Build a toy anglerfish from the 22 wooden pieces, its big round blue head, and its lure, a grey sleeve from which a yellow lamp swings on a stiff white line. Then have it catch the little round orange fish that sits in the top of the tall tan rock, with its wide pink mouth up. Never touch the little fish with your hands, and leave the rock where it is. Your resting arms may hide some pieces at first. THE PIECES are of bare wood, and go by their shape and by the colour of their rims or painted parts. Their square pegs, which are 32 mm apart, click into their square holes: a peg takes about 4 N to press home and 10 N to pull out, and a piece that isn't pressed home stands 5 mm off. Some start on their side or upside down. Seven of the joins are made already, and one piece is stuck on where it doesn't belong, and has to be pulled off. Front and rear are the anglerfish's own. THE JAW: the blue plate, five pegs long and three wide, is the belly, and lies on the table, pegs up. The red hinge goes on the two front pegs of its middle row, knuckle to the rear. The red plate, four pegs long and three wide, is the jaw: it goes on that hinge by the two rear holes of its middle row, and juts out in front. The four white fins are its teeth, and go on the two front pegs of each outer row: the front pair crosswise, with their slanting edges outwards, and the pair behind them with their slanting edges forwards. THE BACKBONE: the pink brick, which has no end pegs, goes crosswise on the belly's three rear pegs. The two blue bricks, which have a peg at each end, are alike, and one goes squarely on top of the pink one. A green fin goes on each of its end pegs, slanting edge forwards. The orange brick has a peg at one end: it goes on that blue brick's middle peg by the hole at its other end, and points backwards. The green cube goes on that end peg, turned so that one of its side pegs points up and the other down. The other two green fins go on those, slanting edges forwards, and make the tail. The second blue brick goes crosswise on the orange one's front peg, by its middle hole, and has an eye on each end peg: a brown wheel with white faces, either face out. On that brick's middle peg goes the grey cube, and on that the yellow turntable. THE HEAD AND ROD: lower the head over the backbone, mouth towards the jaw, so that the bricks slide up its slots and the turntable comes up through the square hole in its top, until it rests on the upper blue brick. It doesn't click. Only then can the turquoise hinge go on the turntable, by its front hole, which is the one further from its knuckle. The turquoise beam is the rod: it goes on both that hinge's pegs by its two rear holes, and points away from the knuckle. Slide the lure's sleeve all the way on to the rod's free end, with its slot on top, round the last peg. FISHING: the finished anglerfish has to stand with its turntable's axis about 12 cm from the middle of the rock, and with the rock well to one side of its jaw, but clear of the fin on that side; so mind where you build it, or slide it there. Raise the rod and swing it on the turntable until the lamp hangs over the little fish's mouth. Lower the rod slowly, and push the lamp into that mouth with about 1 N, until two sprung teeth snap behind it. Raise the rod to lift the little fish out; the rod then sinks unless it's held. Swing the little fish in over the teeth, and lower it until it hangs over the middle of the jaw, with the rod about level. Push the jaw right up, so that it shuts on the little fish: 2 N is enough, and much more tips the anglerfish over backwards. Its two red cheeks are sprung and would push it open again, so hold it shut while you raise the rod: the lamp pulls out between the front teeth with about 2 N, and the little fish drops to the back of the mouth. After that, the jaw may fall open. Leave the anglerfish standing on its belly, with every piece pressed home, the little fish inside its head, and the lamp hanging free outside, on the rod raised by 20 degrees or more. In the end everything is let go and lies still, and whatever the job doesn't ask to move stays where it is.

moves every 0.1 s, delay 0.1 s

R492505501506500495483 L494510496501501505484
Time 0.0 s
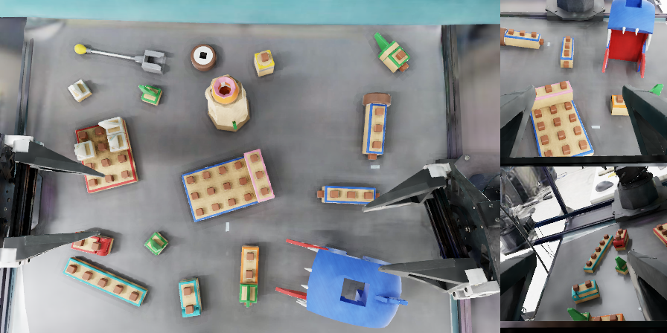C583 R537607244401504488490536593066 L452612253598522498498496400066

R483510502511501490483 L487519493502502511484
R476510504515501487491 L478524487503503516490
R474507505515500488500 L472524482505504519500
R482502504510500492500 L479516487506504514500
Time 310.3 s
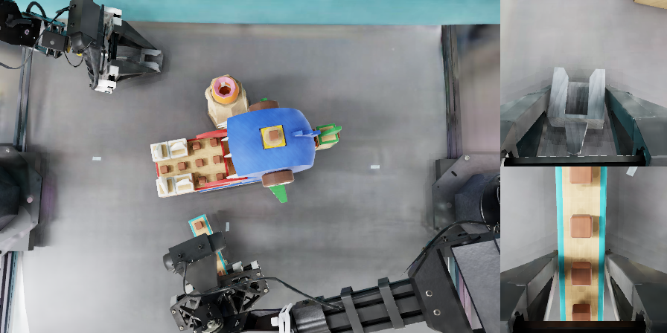C583 R487670223491597524591499541031 L451672325586550498498500400036

R497476499499495503490 L484470492
R497471499499494503490 L484466491
R498468500498493504490 L483465491
R498467501498492504490 L483465490
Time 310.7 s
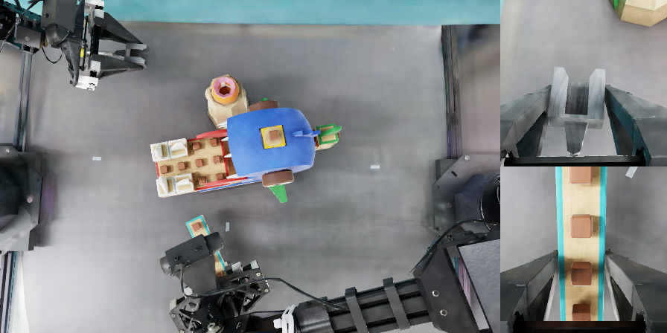C583 R487666223490597524589498545031 L447660322587550499498500400036

R499467502498491505490 L482463490
R499475502499494504490 L487474493
R500472503499492504490 L489477493503494499490
R501466504499488504490 L489476493506489497490
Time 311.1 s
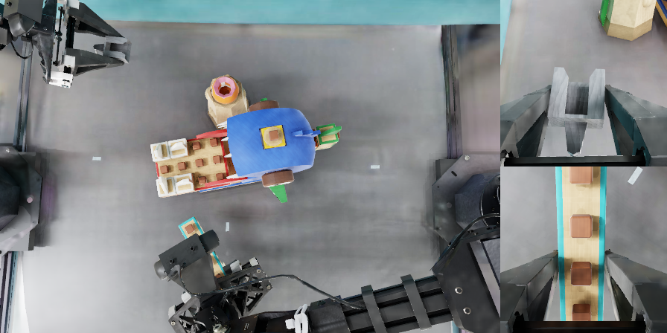C583 R487659223486597521585501553031 L443648319587550500499502400036

R501460505498486505490 L492473492511485495490
R501459506498486506490 L496474491513483494490
R502460507498486506490 L500475487515483494490
R502460507498486506490 L504473483516485494490
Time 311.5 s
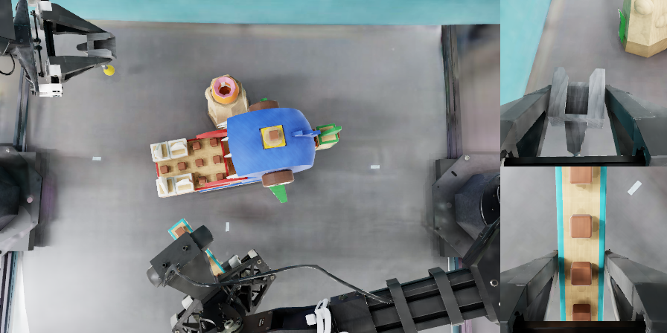C583 R487650225480596517574504567031 L441638316588543521516517403036

R503464507498487505490 L507474479514487494490
R504467507498488505490 L508475476512489493490
R504472507499491504490 L507480477508492494490
R504474508499492504490 L508486474503495495490
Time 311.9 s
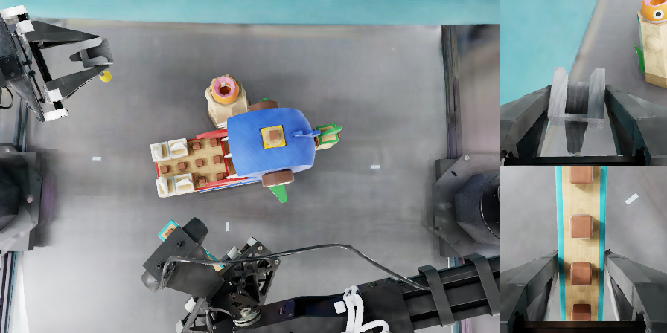C583 R488642227475596512564507577031 L443628309586532539529533410036

R504476508499491504490 L509491470500497496490
R505477509498490504490 L512492466499499497490
R504481507498493504490 L509498475497500499490
R505483509499494504490 L509502474492502501490
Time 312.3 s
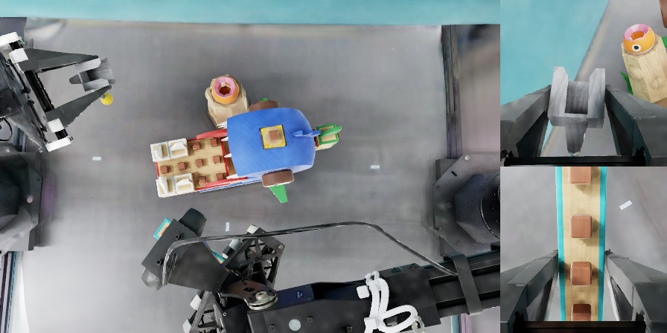C583 R490636230472596508554509584031 L447621297587523543533538414036

R506484510499492504490 L510504472490503503490
R507482513499491504490 L514502463489506504490
R505485510499494504490 L512502473492504503490
R506487513499493504490 L512499475491505505490
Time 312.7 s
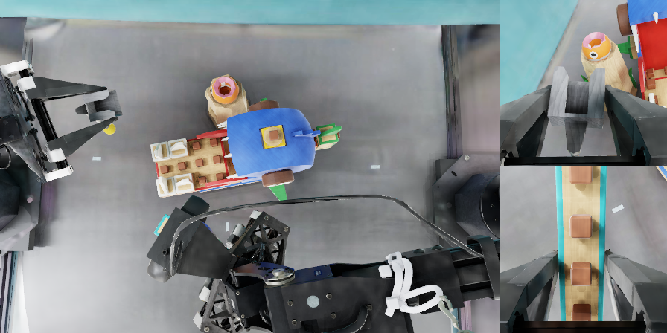C583 R492633234469595505546511588031 L450621286589529536527530409036

R508489515499490504490 L513498472489505506490
R508489515498491504490 L515497470489507506490
R509489519498491504490 L515496467487509508490
R511489521498488504490 L516494466484509509490
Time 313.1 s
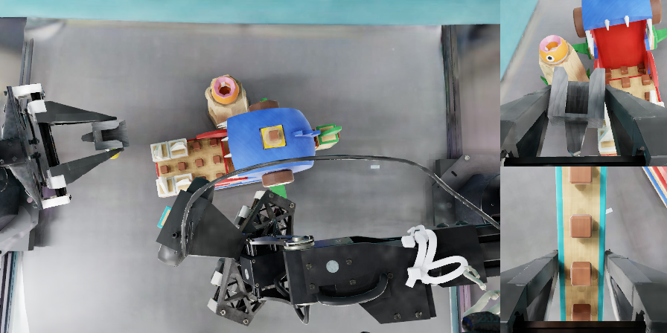C583 R494631238467594501538512592031 L453620276589536527520522405036

R508490514498492504490 L513497475486506507490
R508488515498492504490 L513495473485507508490
R509487515499489504490 L514494474485508509490
R507487512499491504490 L512495478488507507490
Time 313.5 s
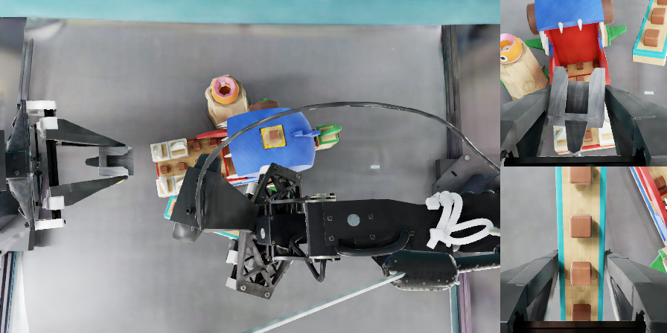C583 R498629245465594495524514596031 L457618266587548510509506401036

R506486512498493504490 L514496480489506506490
R506485509498493503490 L515495484489505506490
R506484508499493503490 L516496484490506507490
R504488506499495503490 L513497488492505506490
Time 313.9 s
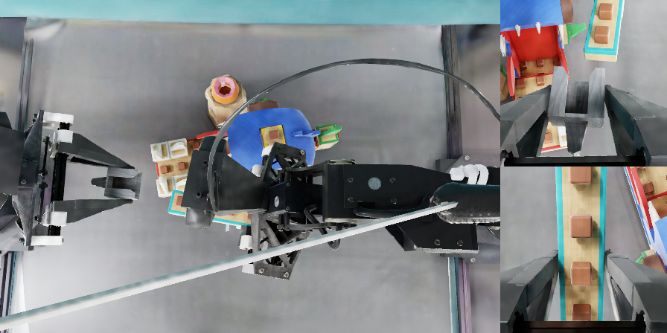C583 R500626250464593490514516598031 L461616258584554496501492400036

R502489504499495503490 L513498493495503504490
R502490502499496503490 L514500497496501503490
R502490502499497502490 L514501499497501503490
R501490502499497502490 L513501500498501503490
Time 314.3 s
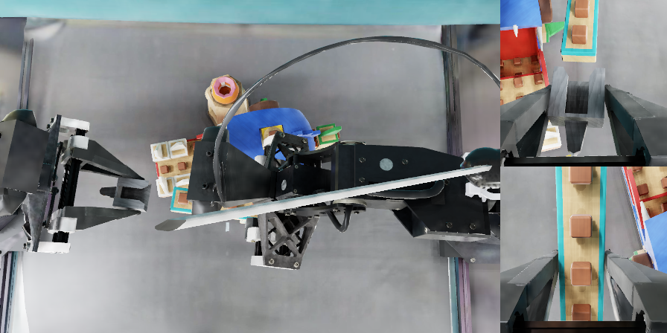C583 R501624252463592488509516598031 L463615255582557490498485401036

R501491502499497502490 L513502499498501503490
R500489502499497503490 L514501500
R499488502499497503490 L512501501499501502490
R498489500499498503490 L508501501
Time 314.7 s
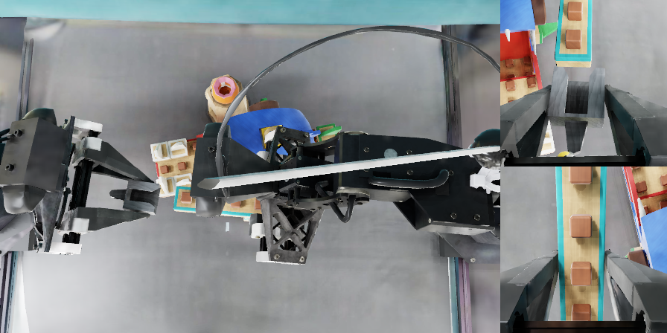C583 R502623253464592486506517598031 L467615254580558487497482402036

R498489499499499504490 L506501502
R497490498499499503490 L505501503
R497491499499499503490 L505501504
R497492499499500503490 L505500504
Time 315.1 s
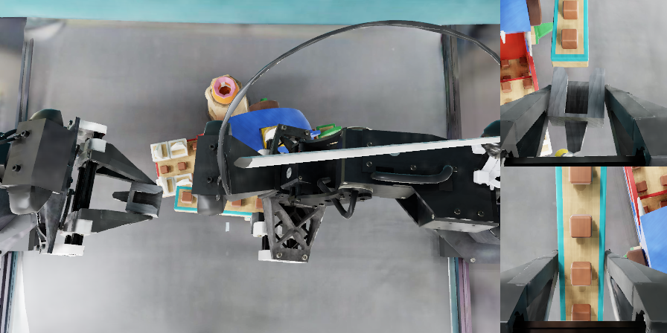C583 R503623253464592486505517598031 L467615254579559485496481402036

R497492499500500503490 L504500503
R497493499 L502500501
R498495499
R499497500
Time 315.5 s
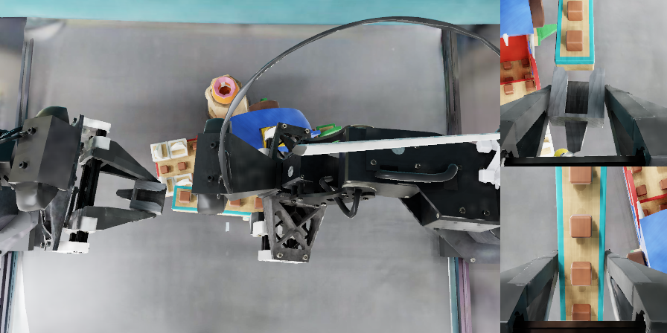C583 R502621253463592486504517598031 L468616255579559486496481402036

hold
hold
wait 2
L502500501500498500490
L503501501499496500490
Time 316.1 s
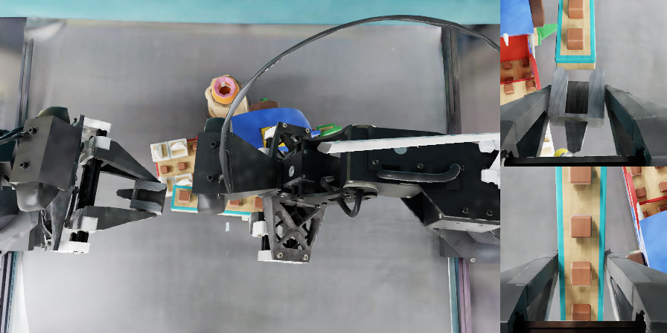C583 R502621253462591486504517598031 L468616255579559486496481402036

L503501500499496500490
L504501498
L504501496
L503501496
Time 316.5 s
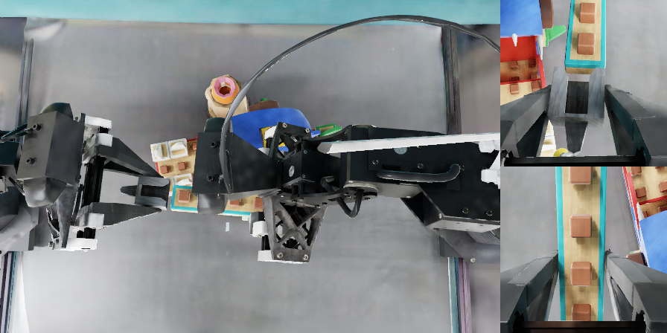C583 R502621253462591486504517598031 L470616256580560490502481402036

L503500497
L502500497
L502500497
L502500497
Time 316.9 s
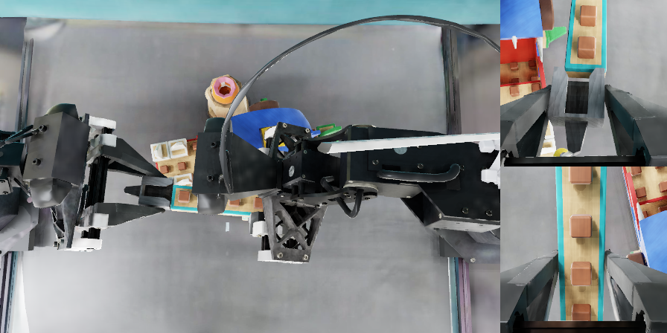C583 R502621253462591486504517598031 L471616256580560490502481402036

L502499496
L502499496
L503499496
L503499496
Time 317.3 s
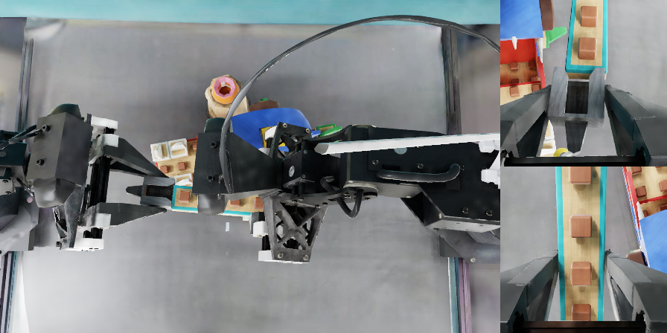C583 R502621253462591486504517598031 L471617256579560490502481402036

L503498496
L502498496
L502497497
R498499500 L502497497
L502497497
R498499500 L502498497
R498499500 L502498497
R498499500 L502497497
R498499500 L499498496499500502490
R498499500 L495499496499500505490
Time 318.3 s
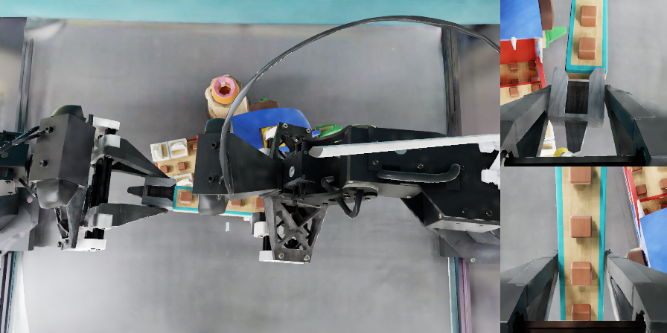C583 R502621253463592486504517598031 L471617256579560490502481402036

R498499500 L493500496500500507490
L492501496500501507490
L495500496500502504490
L497498497
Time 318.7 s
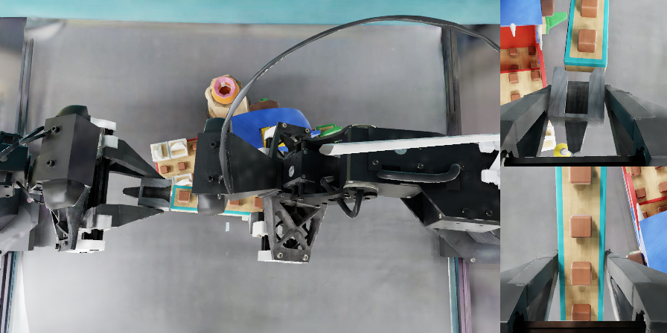C583 R502621253462591486504517598031 L470618256574566490504481402036

L498498497
L499498498
L499498498
L499498498
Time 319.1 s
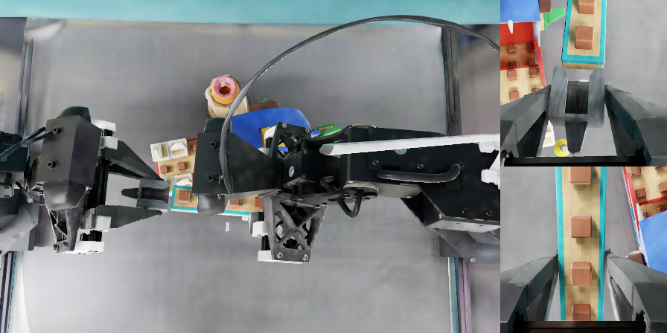C583 R502621253462591486504517598031 L469618255573567489503481402036

L499499498
L499499498
hold
hold
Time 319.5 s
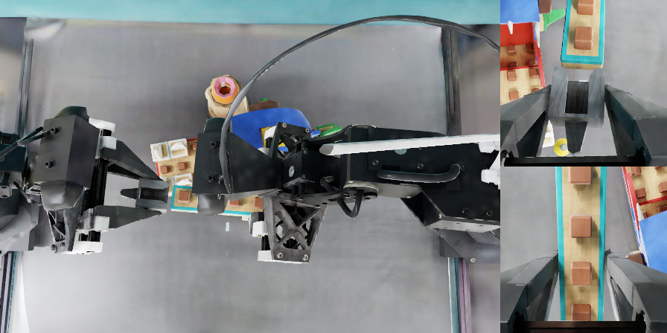C583 R502621253462591486504517598031 L469617255574567489503481402036

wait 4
L501499500500500502490
L503499499500500503490
L503500499500499503490
L503501499
L503502500
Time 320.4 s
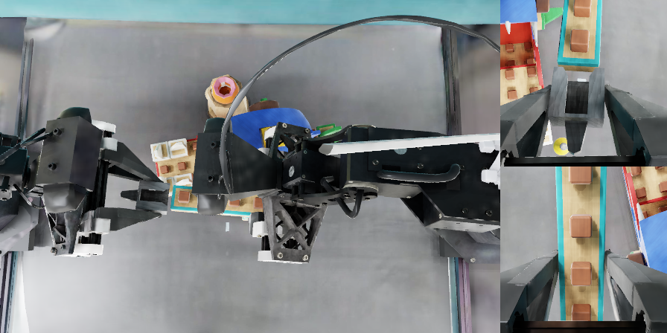C583 R502621253462591486504517598031 L470616255572568489503480402036

L503502500
L503501501
L504501501
L504501500
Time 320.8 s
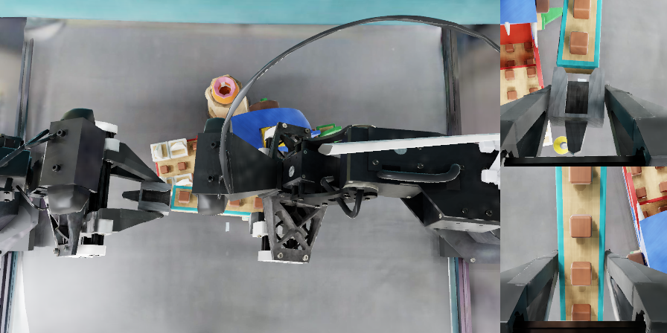C583 R502621253462591486504517598031 L470616254572569489504481402036

L504501500
L503502501
L503501500
L502502500
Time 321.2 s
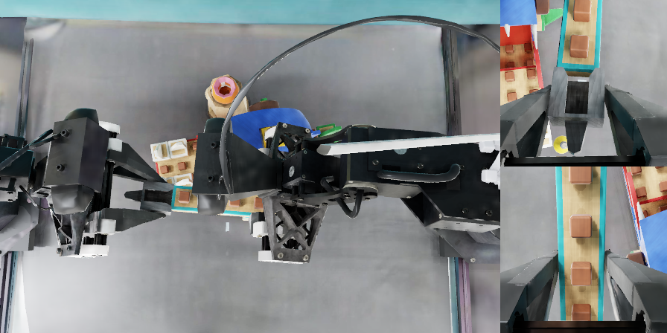C583 R502621253462591486504517598031 L471617255572569489504481402036

L502502500
L501501501
L501502501
L500502501
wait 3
L502502500
L504501500
L507501499
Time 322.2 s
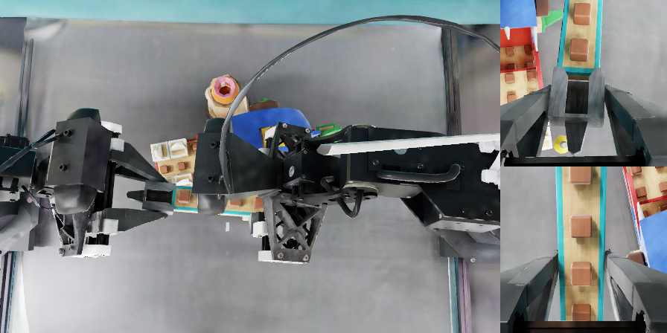C583 R502621253462591486504517598031 L472616255572569489504481402036

L508502499
L510502499
R498499500 L512501499
R497497501 L513499499
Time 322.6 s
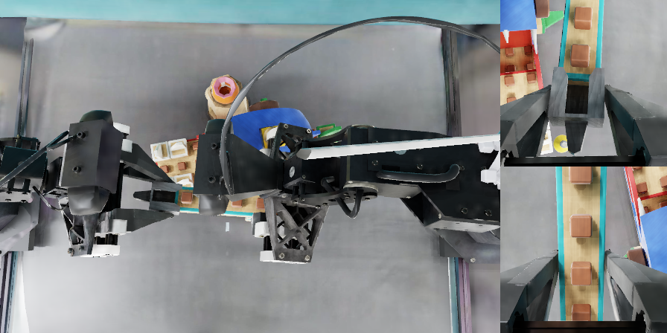C583 R503621253464592485504517598031 L473618254571570489504481402036

R495496501 L514497499
R492494502500501505490 L515494500
R488492503500502507490 L515491500500499496490
R483488504500502509490 L516488500499499495490
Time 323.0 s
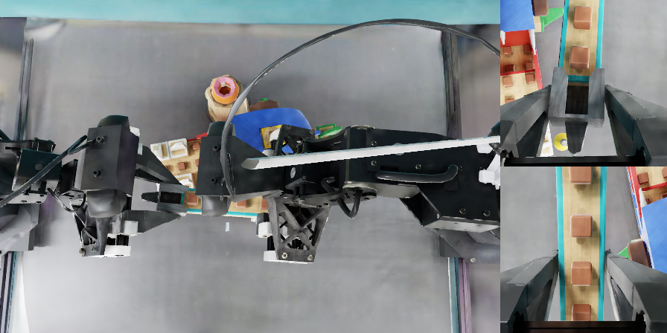C583 R504623253466593485504517598031 L475620254569572489503482402036

R480486505500503511490 L518486500499498494490
R481485506501503510490 L518486500499498493490
R480485506501503511490 L519484500500499492490
R481485506501502510490 L517483501500499492490
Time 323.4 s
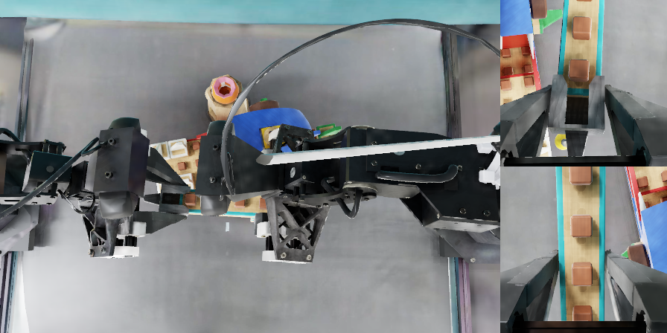C583 R504622253465593485504517598031 L477621254568572489504482402036

R481486505500502510490 L515482501500499493490
R482487505500503509490 L514481501499498493490
R483486504500502509490 L513480501499498492490
R487489503500502507490 L510481501500499493490
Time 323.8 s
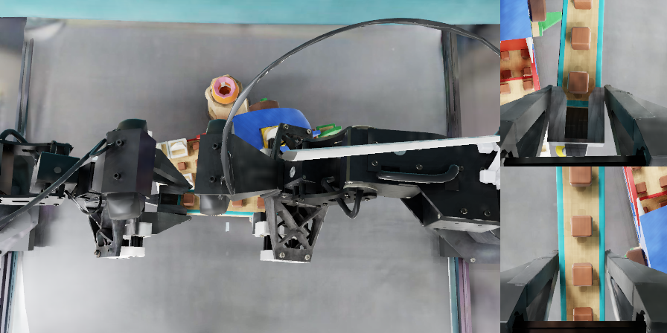C583 R503622253463592486504517598031 L478622254568572489504482402036

R490491503500501505490 L507483501500499494490
R493493502500501503490 L505485501500499495490
R495494501500500502490 L504486501500499495490
R495495500 L503486502500499496490
R495495501 L504486502500499496490
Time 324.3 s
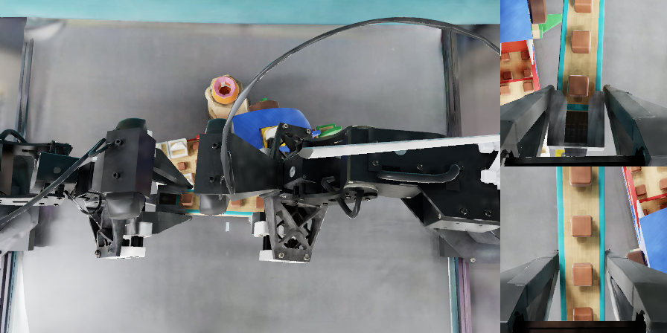C583 R502621253462592486504517598031 L479621254569572489504482402036

R495495500 L504487501500499496490
R495495500 L504487501500500496490
R495495501 L504487501500500496490
R495495501 L504487501500499496490
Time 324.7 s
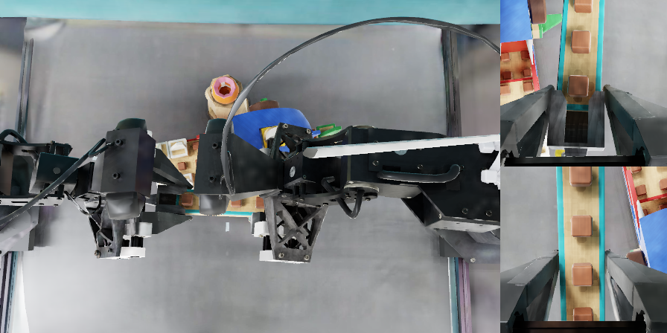C583 R502621253462592486504517598031 L479621254569572489504481402036

R495495501 L504488501500499496490
R495495501 L504488501500500496490
R495495501 L504487501500500496490
R492494502500501504490 L505486502500499495490
R489493503500501505490 L507483502500499493490
R485490504500502507490 L511480502500499492490
R481488506500503510490 L515477503500498490490
R480487506500503510490 L518475503500498489490
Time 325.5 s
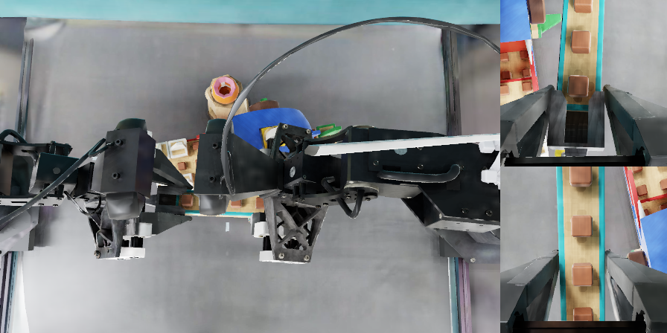C583 R502621253462591485504517598031 L479621254569572489504481402036

R478486507501503511490 L520475503500498489490
R484491505500503507490 L513482502500499493490
R491496504500502504490 L507489501500500496490
R491496504500502504490 L506489501500500496490
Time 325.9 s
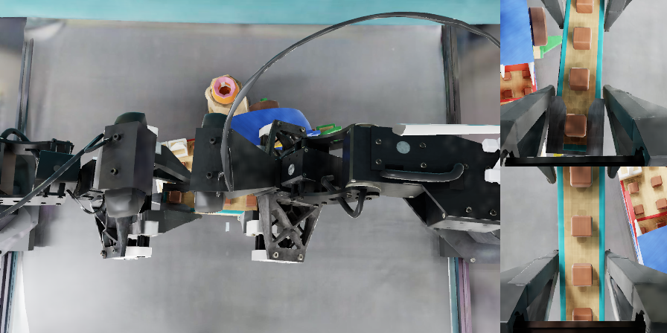C583 R499619254456589486504517598031 L482617254573567490504481402035

R491496504500502504490 L506489501500500496490
R494498503500501502490 L504491501501500497490
R496499502500501501490 L502493501500500498490
R499501502500501500490 L500495500500500499490
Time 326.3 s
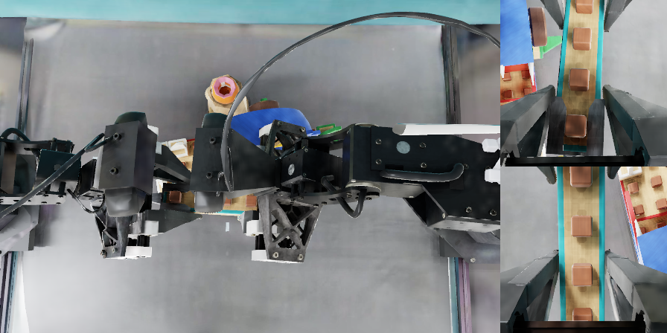C583 R499619254456589486504517598031 L482617254573567490504481402035

R501502502500500498490 L498497500500500500490
R504503501500500497490 L496498500500500501490
R504503501500500497490 L496498499
R502503501 L497497500
R501502501 L498496500
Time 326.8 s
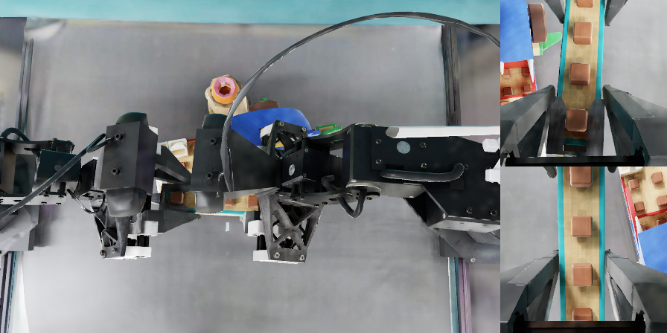C583 R499619253457589486504517598031 L482618254572568490504481402035

R501502501 L498496500
R501502501 L498496500
R501502501 L498496500
R501502501 L498496500
R501502501 L498496500
R501503501 L499497500
R501503501
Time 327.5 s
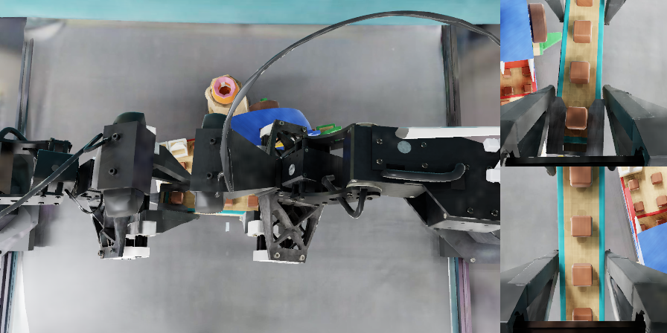C583 R499618254457589486504517598031 L482617254573568490504481402035

R501503501
R501503501
R501503501
R501502500
R501502500
R500502500
R500502500
R500502500
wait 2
L499500500500500500520
L499500500500500500520
L500500500500500500517
R499497500 L501504500
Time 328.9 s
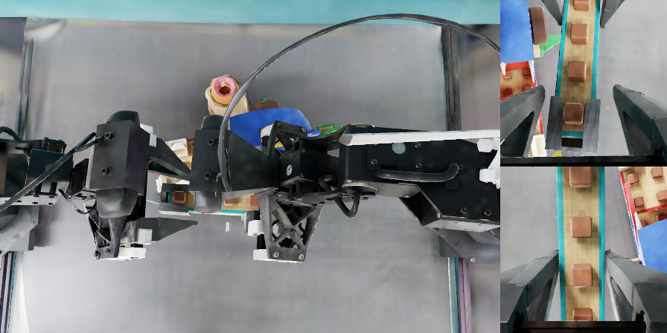C583 R500620254459590486505517598031 L481616254574567490504481402052

R499496500 L501504500
R499496500 L501504500
R499497500 L501504500
R499497500 L495503501500501501500
R500497500 L489502501499502500500
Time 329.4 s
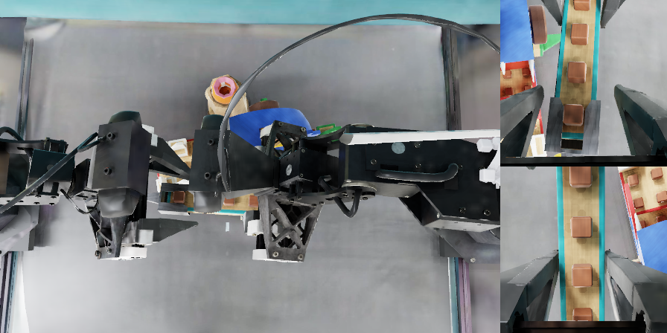C583 R500620254459590486505517598031 L481616254573568490504481402053

R500497500 L482502501498502500500
R500498500 L478500503497502499500
L484499503
L486500503
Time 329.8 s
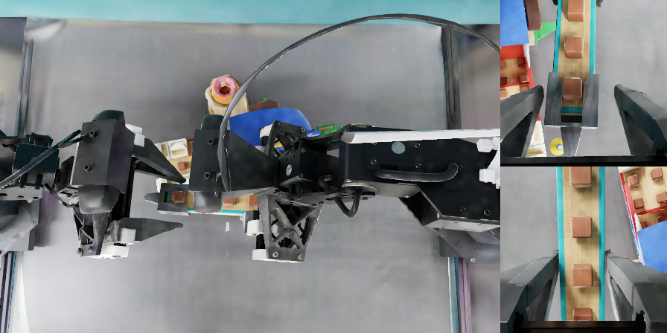C583 R500620254459590486505517598031 L476617254573567486501479402053

L486501502499501500500
L486501502
L489501503499501500500
L491501503
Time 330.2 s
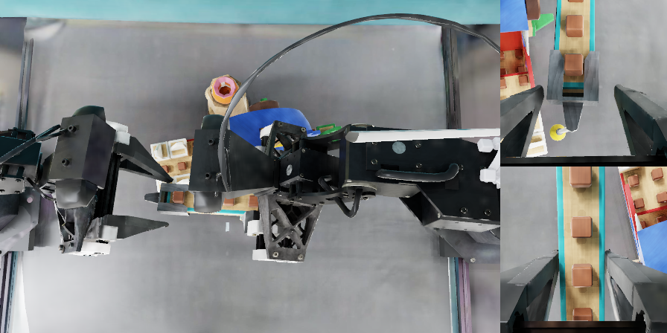C583 R500620254459590486505517598031 L472617254573566484499477403053

L491501502498501500500
L490502502
L491501502
L493502501
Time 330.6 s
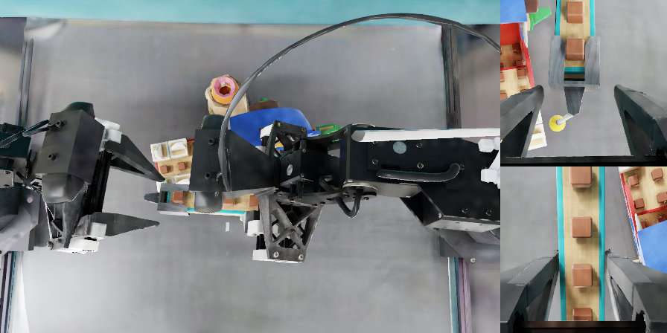C583 R500620254458590486505517598031 L469617254573566482498476403053

L496501501499501500466
L497501502500500500466
L498502502500500501478
L499502501
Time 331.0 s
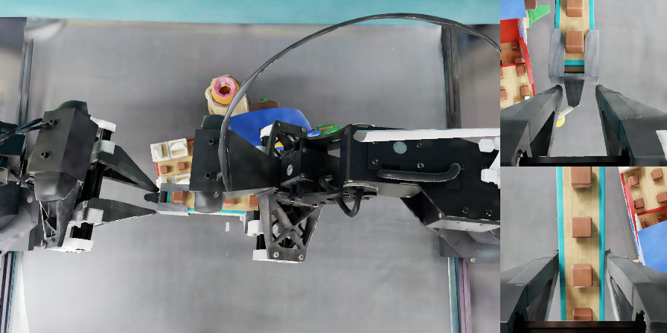C583 R500620254458590486505517598031 L468617254573566481497475403024

hold
hold
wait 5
L500503501
L501505502
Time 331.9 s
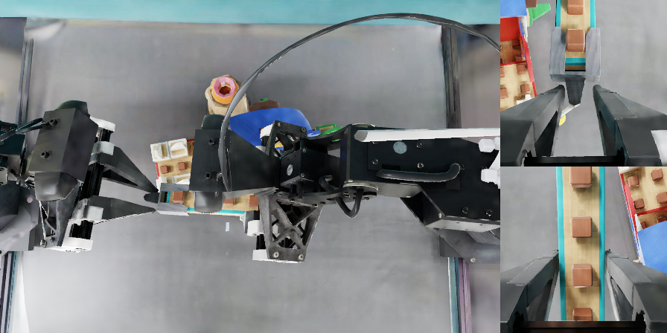C583 R500620254458590486505517598031 L468617254573566481497475403020

L503504502
L505502501
R499498500 L506500500501500499500
R498498501500500501490 L507498500
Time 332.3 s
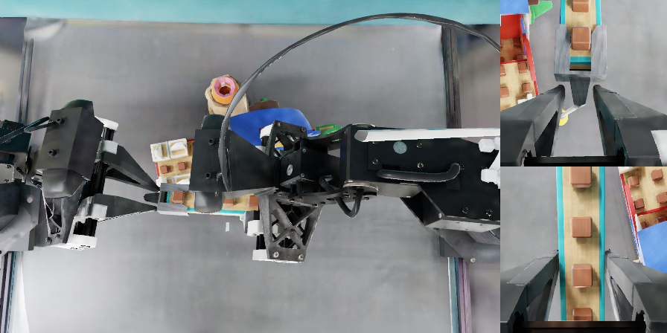C583 R500620254458590486505517598031 L468619255572567481498475403020

R496497501500501502490 L509496499501501497500
R494497502500501503490 L511494499501500497500
R495497502500501503490 L512491498500500496500
R495497501 L511491498500501497500
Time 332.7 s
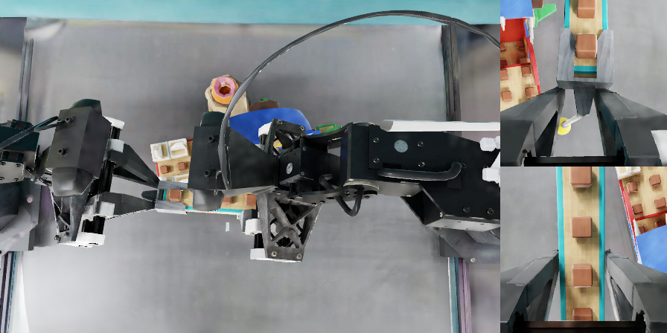C583 R498619254456589487505517598031 L470620256573566482499476403020

R497499501 L508492498
R498499501 L506491498
R497499501 L506490498
R497499501 L506491498
